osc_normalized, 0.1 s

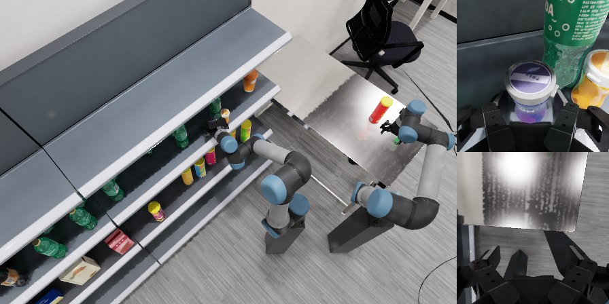R 326 -254 573, 1 -1 -100, -67 -74 0, 85. L 438 692 538, 75 33 -57, 40 -92 0, 60. Camera -520 608 2080, 46 0 -89, -1 -100 0

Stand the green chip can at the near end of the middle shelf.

[0.000, 0.000, 0.000, 0.000, 0.000, 0.000, -1.00, -0.051, -0.030, 0.033, 0.000, 0.006, 0.000, -0.64]
